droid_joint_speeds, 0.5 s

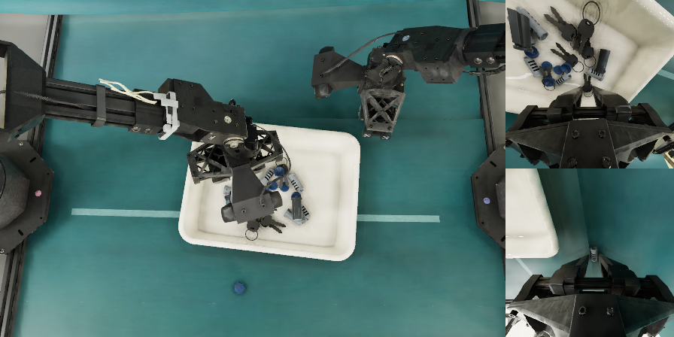R joints -32 9 36 1 47 -26, 170 -204 20, -1 -3 -100, 99 -12 -1, 21. L joints 8 26 9 0 57 81, 56 43 15, -1 3 -100, -29 96 3, 21. Camera -179 -3 797, 29 2 -96, 2 -100 -2

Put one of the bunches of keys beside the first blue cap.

[0.54, 0.04, -0.64, -0.01, 0.59, 0.44, 0.52, -0.39, -0.13, -0.24, -0.01, 0.38, -1.25, 0.76]
